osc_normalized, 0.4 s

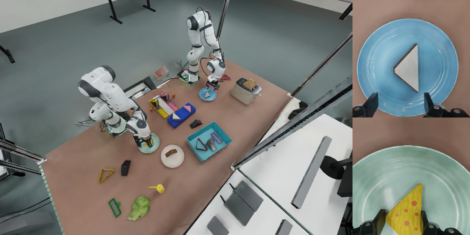R 340 -412 15, 0 0 -100, -98 19 0, 50. L 322 473 92, -13 4 -99, -89 -44 10, 65. Camera 871 -572 1204, -40 38 -83, 68 73 0

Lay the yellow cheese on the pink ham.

[0.000, 0.001, 0.061, 0.000, 0.000, 0.000, -0.19, 0.000, 0.000, 0.000, 0.000, 0.000, 0.000, -0.54]
